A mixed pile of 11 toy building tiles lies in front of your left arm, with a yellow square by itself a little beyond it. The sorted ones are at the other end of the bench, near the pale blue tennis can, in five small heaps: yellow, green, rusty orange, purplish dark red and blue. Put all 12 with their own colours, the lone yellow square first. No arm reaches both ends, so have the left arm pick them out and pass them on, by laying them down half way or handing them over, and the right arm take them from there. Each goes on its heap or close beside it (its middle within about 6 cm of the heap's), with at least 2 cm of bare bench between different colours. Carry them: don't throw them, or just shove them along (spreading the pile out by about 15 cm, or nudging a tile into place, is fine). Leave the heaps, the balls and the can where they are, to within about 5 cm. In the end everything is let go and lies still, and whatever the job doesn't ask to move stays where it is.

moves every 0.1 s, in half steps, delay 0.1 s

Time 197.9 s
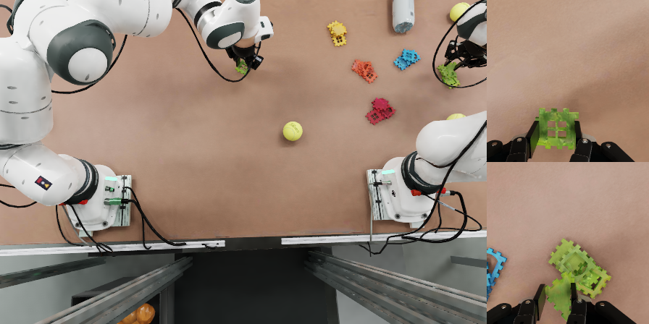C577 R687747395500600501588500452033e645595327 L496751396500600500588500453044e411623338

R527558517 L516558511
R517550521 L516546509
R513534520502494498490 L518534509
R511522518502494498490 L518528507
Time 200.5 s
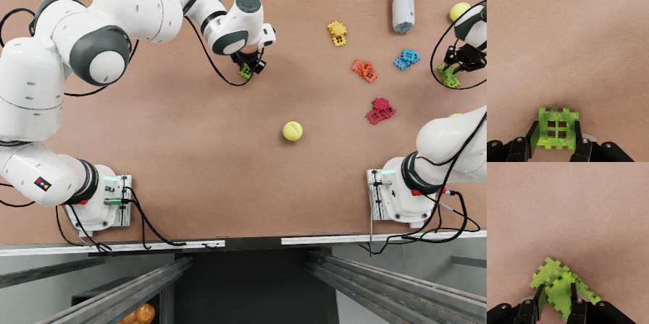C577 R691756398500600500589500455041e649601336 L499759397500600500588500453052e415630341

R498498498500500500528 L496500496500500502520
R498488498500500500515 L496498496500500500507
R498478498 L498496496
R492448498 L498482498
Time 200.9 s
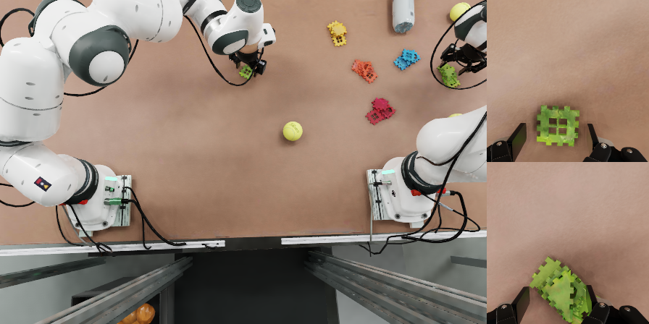C577 R691756398500600500589500455069e649600335 L498759397500600500588500453072e414630341

R484420497 L498468498
R448420492 L494448498
R414428485 L490432496
R365454479 L476420493
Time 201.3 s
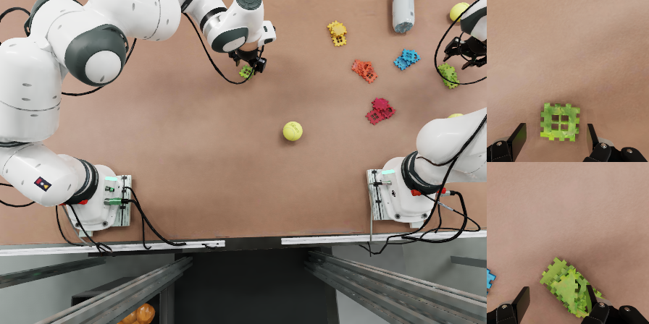C577 R687746401499600502589502455068e645597330 L498753398499600502588501452072e413626339

R329476472 L464414491
R307490471 L438412486494498498500
R303494473 L419414483492498496500
R309494477 L399416480492500496500
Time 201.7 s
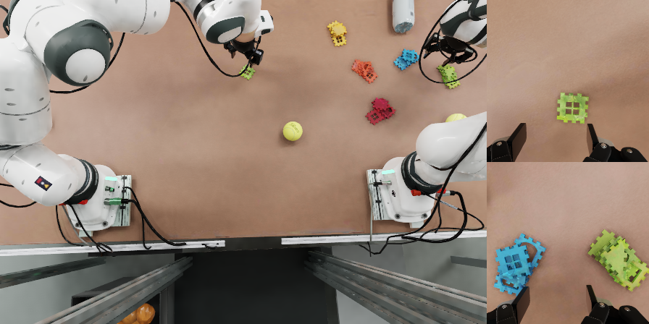C577 R661744400498600500589502455068e638593323 L492741399497600503589504454072e407617335

R315492479 L387416478492502494500
R319492481 L379424474492502494500
R318492483 L377432472492504494500
R318494485502502494500 L379452472494504494500
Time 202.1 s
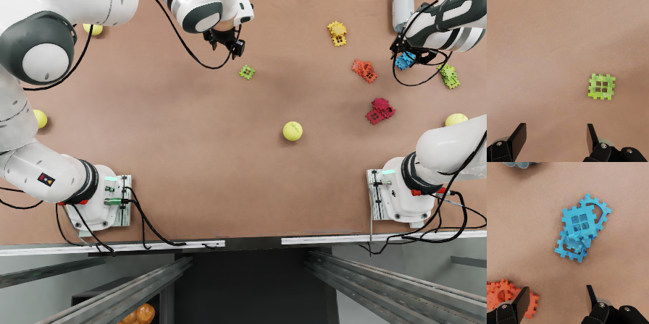C577 R635744399498600499589502455068e632592320 L476730399497600503589504454072e398607329

R320496485502502494500 L383468474494504494500
R320496487 L387484476496504492500
R320496491 L391494480496504490500
R320498499 L393498484498504490500
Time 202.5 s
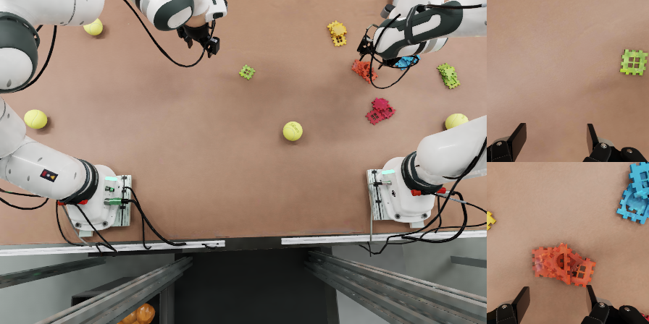C577 R606743396499600500589501454068e626592319 L457725396495600501589505454072e389599321

R318502503 L392496488498502490500
R318510503496502496500 L392494492498502490500
R316514503494504496500 L392492494500502490500
R316518505494504496500 L390492494500504490500
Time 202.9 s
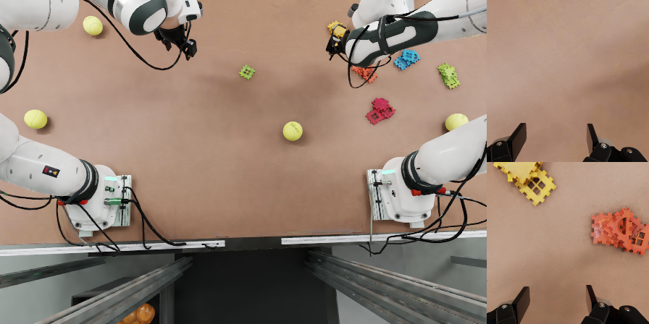C577 R575741395498600502589503454068e619593322 L436726394495600499589504454072e382594314

R314518507496502494500 L392492494502504490500
R314520507496502494500 L392490496502504490500
R312518509496502494500 L392490496502502490500
R312520509496502494500 L394490498502502490500
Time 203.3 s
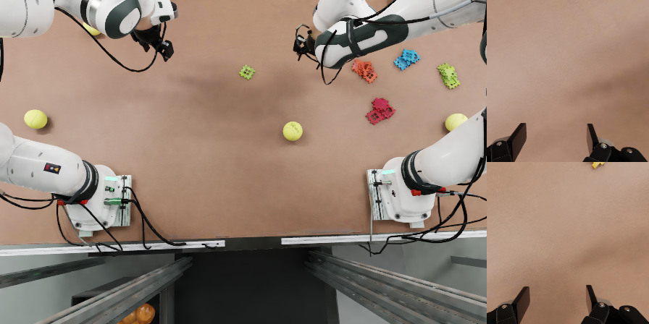C577 R546741395497600501588503453068e610599329 L418726393496600498589503454072e377592308

R311520511498502492500 L396490500504502490500
R313528513498502492500 L408490503504502490500
R313534513498502492500 L418490503504504490500
R335538516498502492500 L440490504504504490500
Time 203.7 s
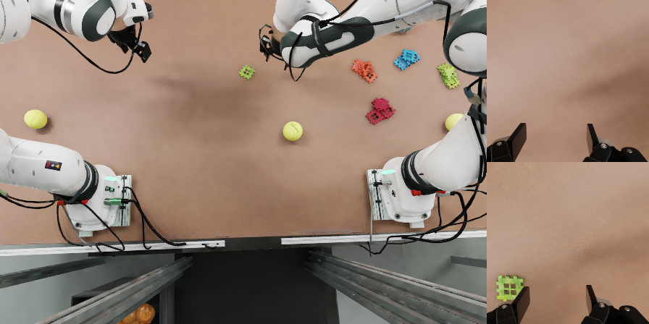C577 R518741393497600500589503454068e599607335 L401726391496600498589502454072e374590303

R355542519500502492500 L458490506506504492500
R403538522502502492500 L480492509506502492500
R441532524502504490500 L494492512506502492500
R477524523504504490500 L501492514504504492500
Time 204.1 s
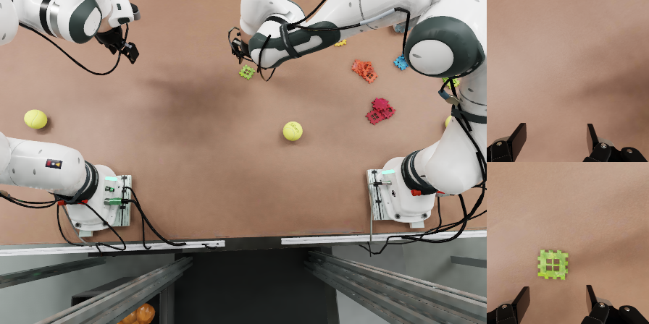C577 R499745393496600498589503454068e590616339 L394726390497600498589502454072e373589300

R497516522504504490500 L503492514504504492500
R505512518504502490500 L505492516504504492500
R510510512504502490500 L505492516504504492500
R510510510504502490500 L505492516504504492500
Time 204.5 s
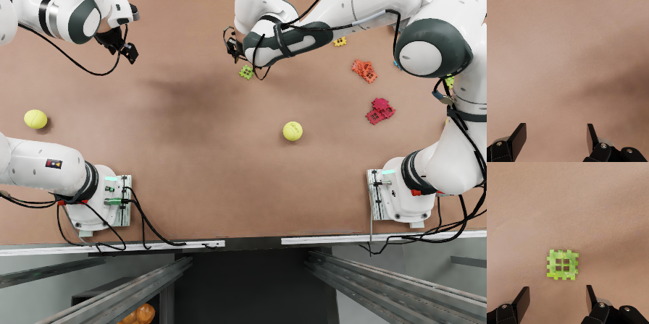C577 R497745394496600498588502453068e588619341 L394726390497600498589502454072e372589300

R510512510504502490500 L505492516504502492500
R506512508504502492500 L503492514504502494500
R500510506 L504494510
R498506504 L504494504
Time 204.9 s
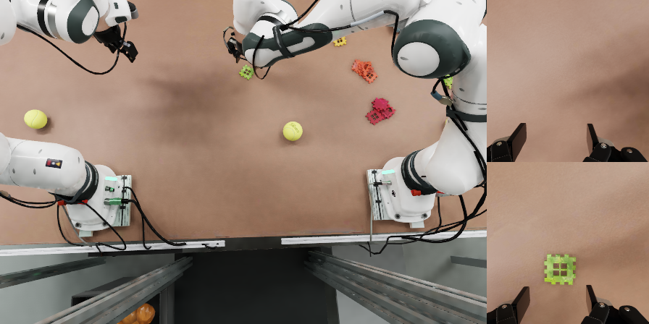C577 R498746396500600500588500453068e587619341 L394725392499600500588500453072e372589300

L504498502
L504498500
hold
hold
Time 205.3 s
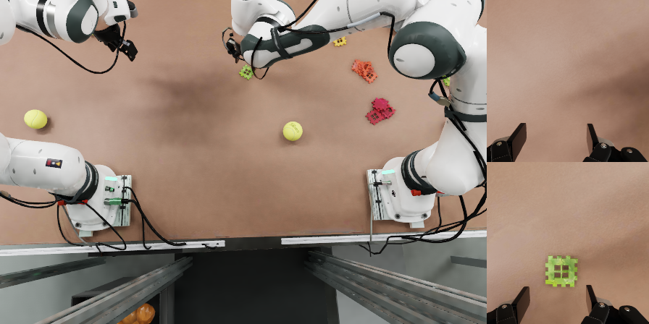C577 R498747396500600500588500453068e586620341 L395725392500600500588500453072e372589299

hold
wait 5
R508508502500502500500
R512516508500506500500
R512534508500506500500
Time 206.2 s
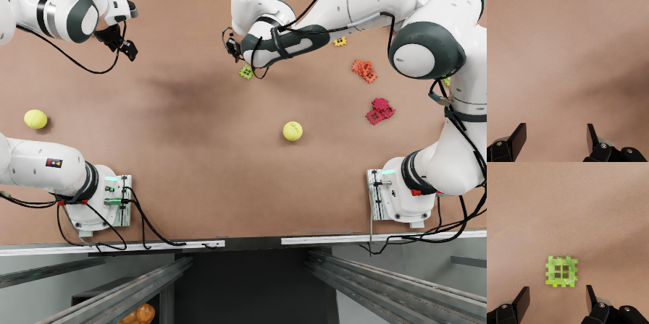C577 R498747396501600500588500452068e586621341 L395725392500600500588500453072e372589299

R510550506
R504560502
R498564502
R494556504
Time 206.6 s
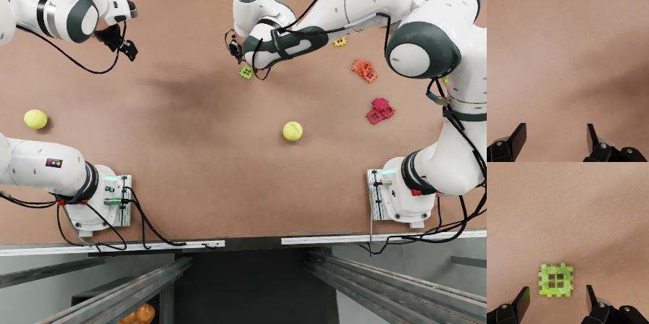C577 R501753397502600499587498450068e585623342 L395725392500600500588500453072e372589299

R492546504
R490532506
R488522506
R488516508
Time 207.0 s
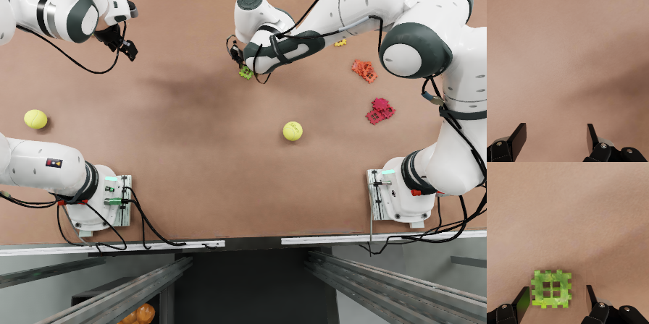C577 R501758396502600499587498450068e584625344 L395725392500600500588500453072e372589299

R486516507
R488516508
R486516507
R486516507
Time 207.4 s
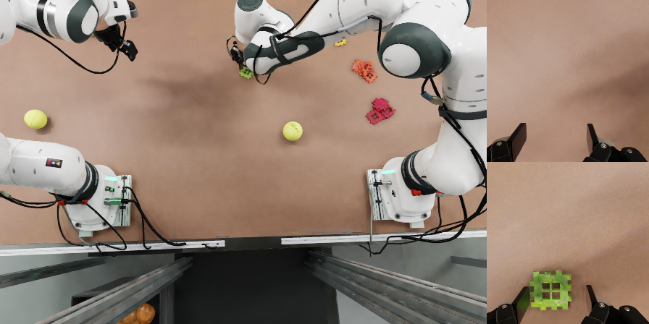C577 R501759396502600499587498450068e584626344 L395725392500600500588500453072e372589299

R486514507
R486512507
R486510507
R486510507
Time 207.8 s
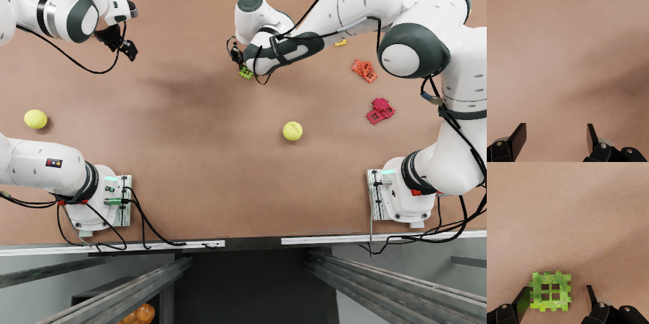C577 R501759396502600499587498450068e584626344 L395725392500600500588500453072e372589299

R488510506
R492508504
R496504504
hold
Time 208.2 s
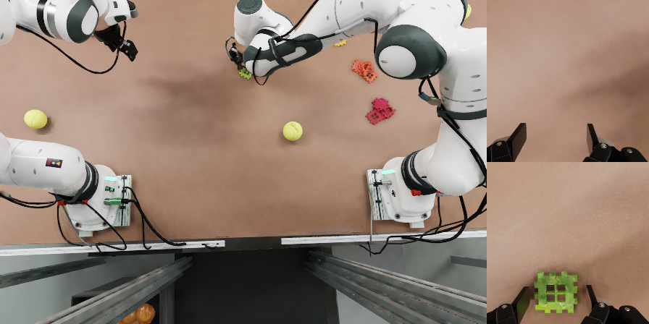C577 R499761397500600500587500450068e583627344 L395725392500600500588500453072e372589299

hold
R502496500
R502498498
R504498498
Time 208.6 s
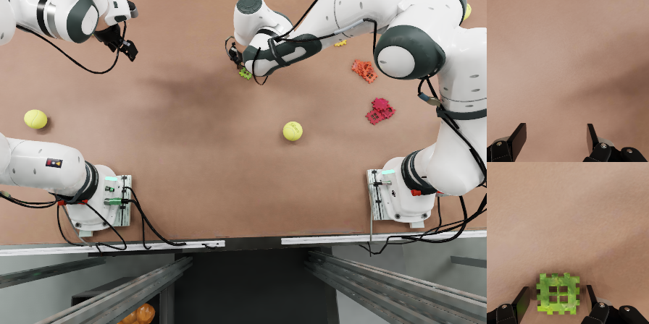C577 R499761398500600500587500450068e583627344 L395725392500600500588500453072e372589299

R504498498
R504498498
R504498498
R504498498
R504498498498500500460
R504498498498500500460
R504498498498500500460
R504498498498500500460
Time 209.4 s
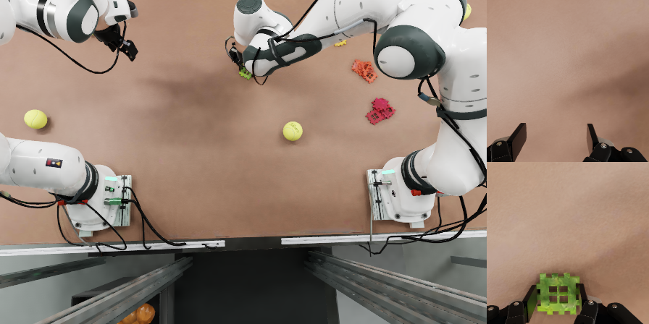C577 R499760398500600501587500450043e583627344 L395725392500600500588500453072e372589299

R504502496498500500460
R504502496498500500460
R504502496498500500460
R504500496
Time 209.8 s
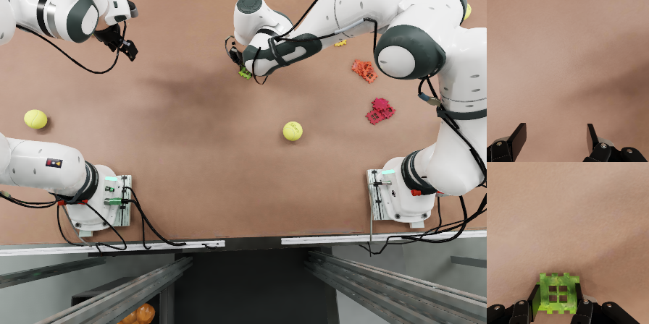C577 R499761398500600500587500450043e583627344 L395725392500600500588500453072e372589299

R504500494
R502500494
R502500494
R502500494
R502500494
R502500494
R502500494
R502500494
R502500494
R502500496
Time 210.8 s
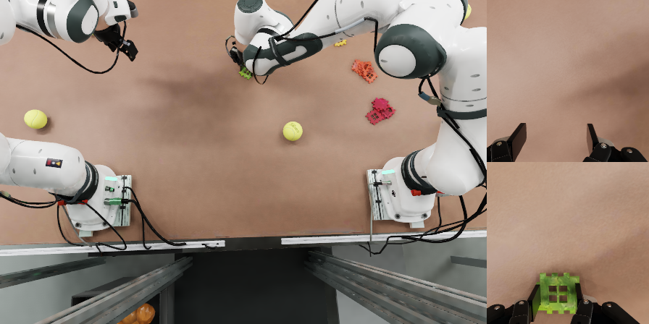C577 R499761398500600500586500450043e583627344 L395725392500600500588500453072e372589299

hold
hold
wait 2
R498492500
R498482500
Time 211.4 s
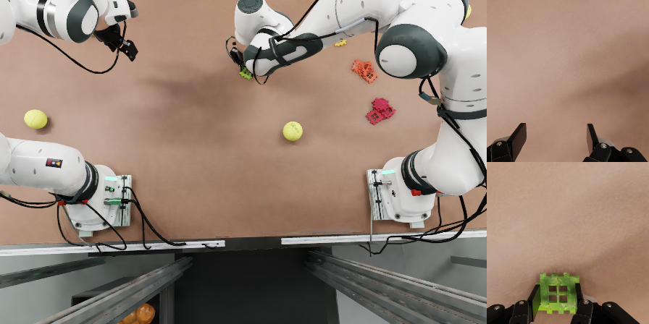C577 R500761397500600500587500450043e583626344 L395725392500600500588500453072e372589299

R506448500
R514414503
R550402506
R586402505
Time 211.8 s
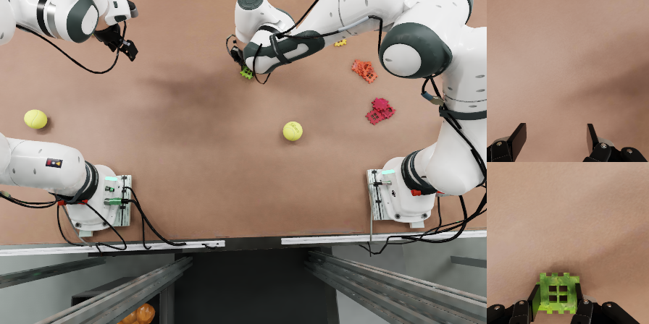C577 R501754397501600498587499450043e587622343 L395725392500600500588500453072e372589299

R634430503
R668456500
R686474501
R690482501506500504490
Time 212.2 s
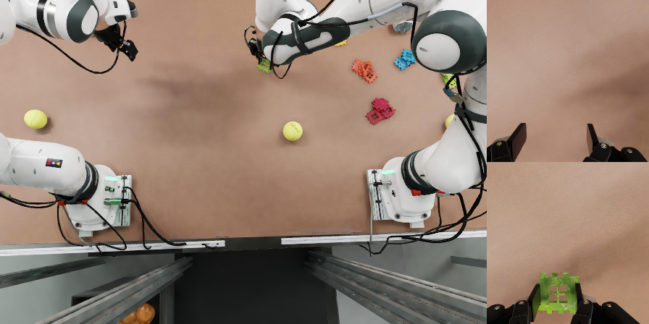C577 R520748397502600497587496450043e595612339 L395725392500600500588500453072e372589299

R688484501506500506490
R682480501508500506490
R680478505508498506490
R678476506510498506490
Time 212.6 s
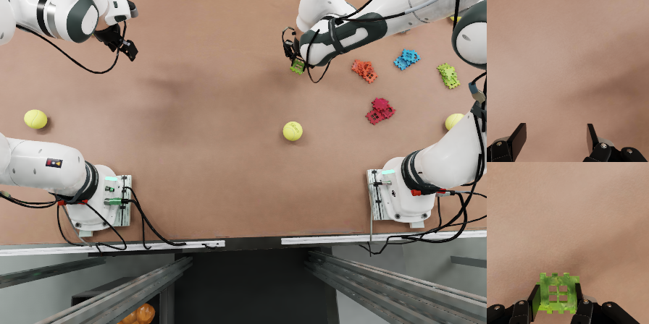C577 R554748395502600496587496451043e609601334 L395725392500600500588500453072e372589299

R678476510510498504490
R678476514510498504490
R678474516510498504490
R677474518512498504490
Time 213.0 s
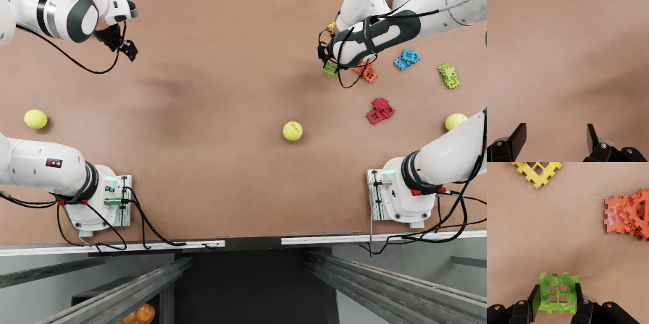C577 R579748394502600495588496452043e618596328 L395725392500600500588500453072e372589299

R677476522512498504490
R677476522512498504490
R677476524512498502490
R677476526512498502490
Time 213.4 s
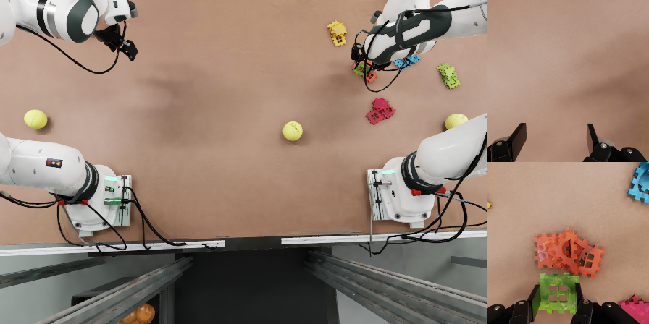C577 R611748393501600495588497453043e627593323 L395725392500600500588500453072e372589299

R677478528512498502490
R679478529512498502490
R681478531512498500490
R685480533512500498490
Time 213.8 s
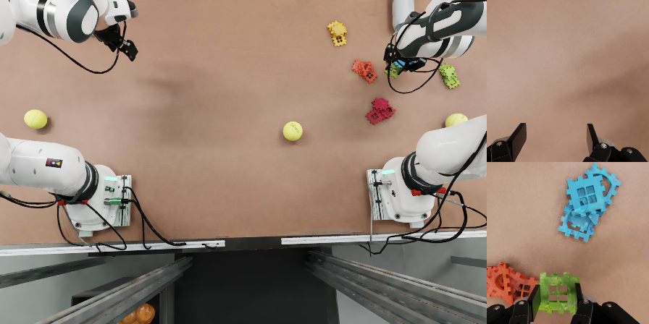C577 R639748392499600495589498454043e633592320 L395725392500600500588500453072e372589299

R687480535510500498490
R689480539510500498490
R690482545510498498490
R692488545506498496490
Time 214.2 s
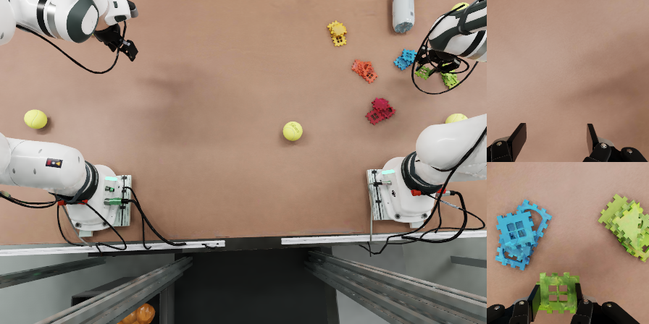C577 R666746391499600498589500454043e639592321 L395725392500600500588500453072e372589299

R667506544
R642522545
R596538546
R564550546
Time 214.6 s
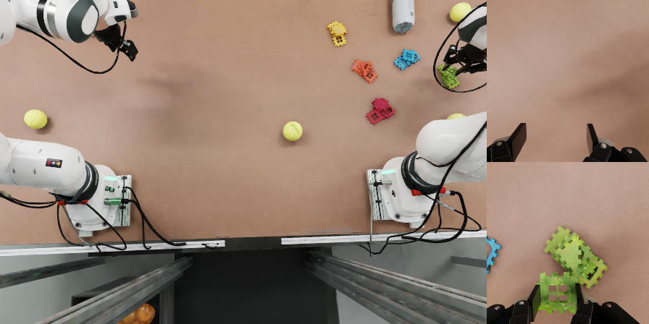C577 R686747391498600499589501454043e645594325 L395725392500600500588500453072e372589299

R540548545
R532542547504500496490
R528528547506500494490
R528516547508498494490
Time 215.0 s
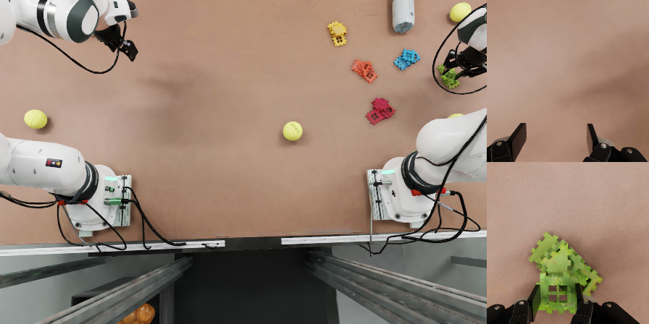C577 R687754391497600496589501454043e647597331 L395725392500600500588500453072e372589299

R528504545508498494490
R528498545508498494490
R528496545508500494490
R528496545508500494490
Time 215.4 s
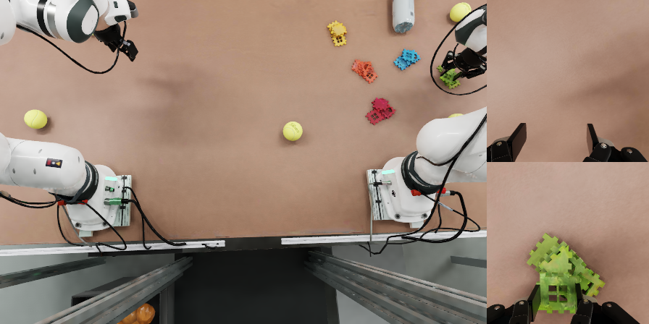C577 R688755391497600497589501454043e648599333 L395725392500600500588500453072e372589299

R528496545506500494490
R525498537504500494490
R517502525
R510504512
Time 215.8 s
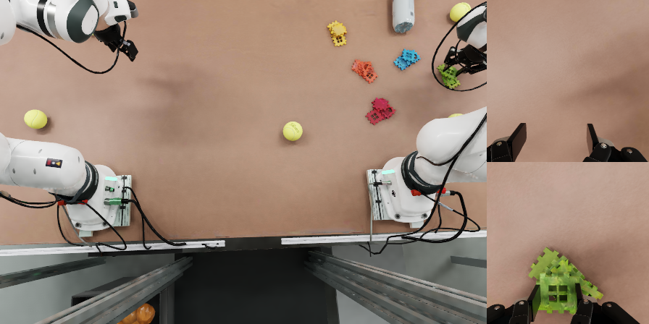C577 R691754396499600500589500454043e648599334 L395725392500600500588500453072e372589299

R504504502
hold
R498498496
R498496496
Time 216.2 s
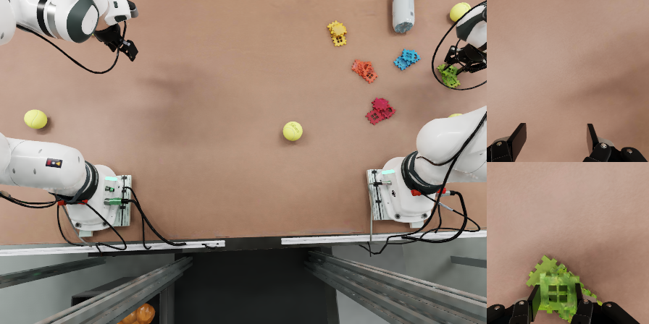C577 R691755397500600500589500454043e649600335 L395725392500600500588500453072e372589299

R498496496
R498496496
R498496496
R498496496
R498496496
R498496496
R498494498500500500528
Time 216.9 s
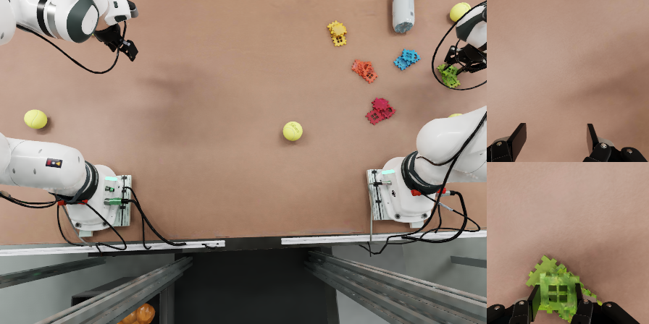C577 R691755397500600499589500454043e649600335 L395725392500600500588500453072e372589299

R498494498500500500528
R498496496502500500528
R496496496502500500522
R496488496500500500510
